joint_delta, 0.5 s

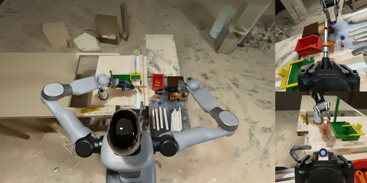R joints -122 -19 70 93 68 5 -60, 455 -226 151, 16 83 -54, 99 -16 3, 26. L joints 130 50 -75 -99 -67 -6 26, 513 -37 139, 18 -78 -60, -93 7 -37, 21. Camera -161 -40 1215, 51 -2 -86, -2 -100 2

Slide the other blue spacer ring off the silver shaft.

R516366447489273372492486 L500500500500500500500479
